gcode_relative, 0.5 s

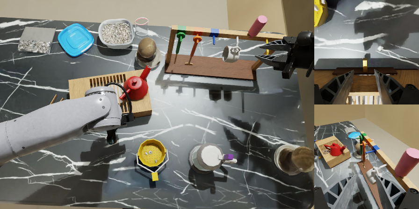R 509 -301 292, 40 71 -57, 87 -50 0, 32. L 342 124 65, 8 1 -100, -21 98 0, 36. Camera 164 3 854, 30 -3 -95, 3 -100 4

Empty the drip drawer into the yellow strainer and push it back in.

T1 G91 G1 X0.0 Y0.0 Z0.0 A0.0 B0.0 C0.0 S32.1
T2 G91 G1 X1.0 Y-0.2 Z-22.3 A0.1 B0.1 C0.6 S35.9
